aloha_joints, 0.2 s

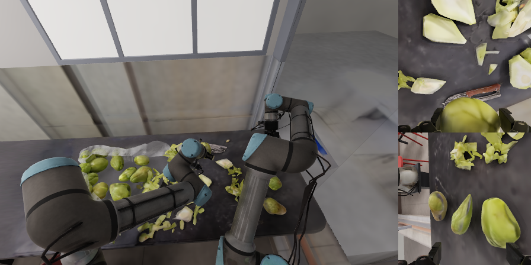R joints 64 -42 48 -55 -105 73, 574 -520 166, -68 4 -73, 73 -5 -68, 87. L joints 35 -73 108 -155 -72 -17, 556 -110 193, 53 -21 -82, 51 85 11, 78. Camera -44 -50 974, 70 -5 -71, -8 -100 -1
[0.613, -1.278, 1.877, -2.697, -1.259, -0.297, 0.89, 1.111, -0.741, 0.840, -0.953, -1.840, 1.279, 1.00]

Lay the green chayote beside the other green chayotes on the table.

[0.562, -1.246, 1.815, -2.675, -1.298, -0.209, 0.43, 1.111, -0.741, 0.840, -0.953, -1.840, 1.279, 1.00]
